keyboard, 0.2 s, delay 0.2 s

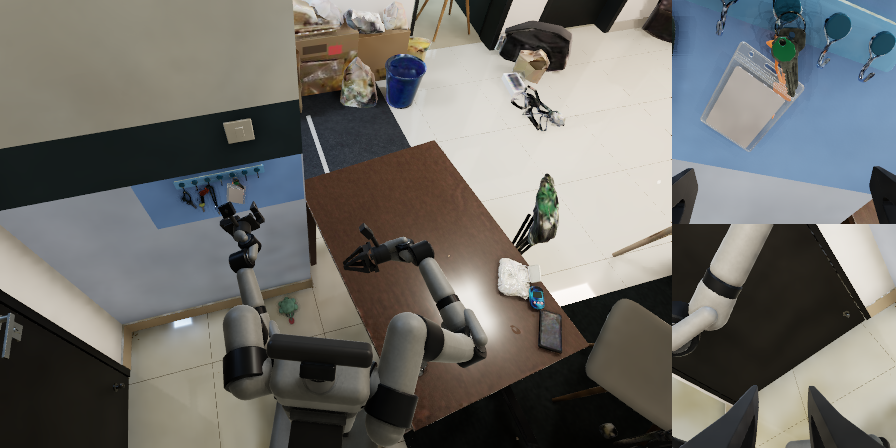R 57 1106 592, -94 25 -22, -3 59 80, 27. L -303 1125 815, -15 22 96, 90 -37 22, 89. Camera 1406, 2 83 56, 100 -2 0

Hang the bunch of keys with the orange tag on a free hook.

-
